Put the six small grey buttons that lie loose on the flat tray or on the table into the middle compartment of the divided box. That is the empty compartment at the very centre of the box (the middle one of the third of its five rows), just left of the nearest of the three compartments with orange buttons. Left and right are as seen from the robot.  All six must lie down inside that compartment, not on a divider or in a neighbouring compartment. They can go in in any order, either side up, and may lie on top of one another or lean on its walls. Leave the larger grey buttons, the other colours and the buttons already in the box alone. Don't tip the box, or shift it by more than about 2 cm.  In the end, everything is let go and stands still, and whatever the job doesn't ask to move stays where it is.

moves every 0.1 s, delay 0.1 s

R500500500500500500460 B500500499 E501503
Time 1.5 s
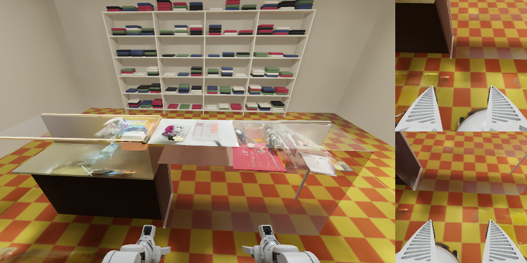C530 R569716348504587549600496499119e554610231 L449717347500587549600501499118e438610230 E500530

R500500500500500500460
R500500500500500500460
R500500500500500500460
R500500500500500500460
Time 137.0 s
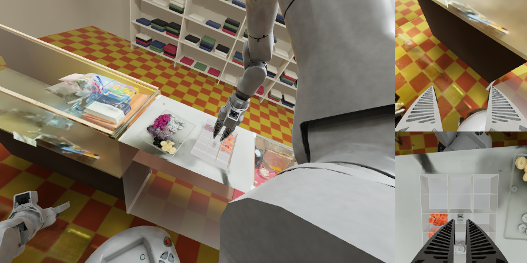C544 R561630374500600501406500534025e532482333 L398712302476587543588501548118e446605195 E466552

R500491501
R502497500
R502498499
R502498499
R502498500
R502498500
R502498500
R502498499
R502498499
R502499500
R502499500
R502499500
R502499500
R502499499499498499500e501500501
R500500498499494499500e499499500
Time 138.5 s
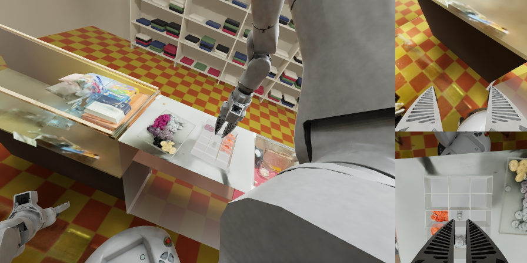C544 R561628374501600500406501534025e532479331 L398712302476587543588501548118e446605195 E466552

R494502497499488498500e497498498
R489503499499481497500e495497497
R485502502499475497500e494495495
R479501504500471498500e493494494
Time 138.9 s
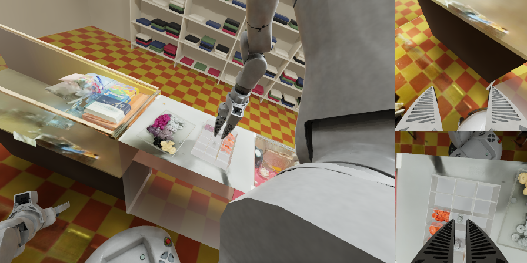C544 R558629372505600498401505509025e530478330 L398712302476587543588501548118e446605195 E466552

R471501506501467499500e491493493
R464500507500464500500e491493492
R457500506500462501500e491493492
R451500504500462503500e490493491
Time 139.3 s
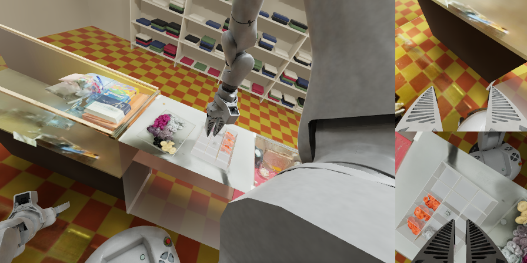C544 R548630373507600500407507465025e527476328 L398712302476587543588501548118e446605195 E466552

R447499500500463504500e490493491
R447499496500466504500e491493491
R451499492499469504500e492494492
R458498490499474503500e494495493
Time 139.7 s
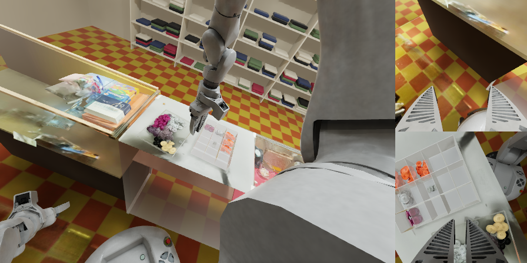C544 R526630371503600501440502420025e524474324 L398712302476587543588501548118e446605195 E466552

R467498490499481503500e495496494
R479499494499488502500e497498497
R490500497499495501500e498499499
R494500499
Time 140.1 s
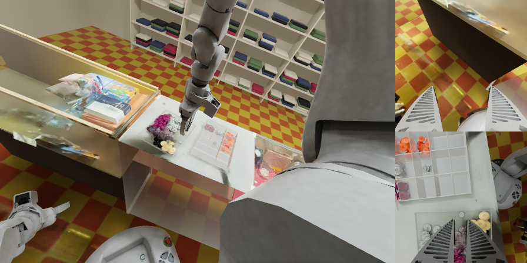C544 R518629369501600500456500410025e522473323 L398712302476587543588501548118e446605195 E466552

R496500500
R497500500
R497500499
R497500499
R497500500
R497501500
R497501500
R497501499
R498501499
R498501499
R497501499
R498501499
R497519500e498511509
R497553499e494535525
R498563495e494543529
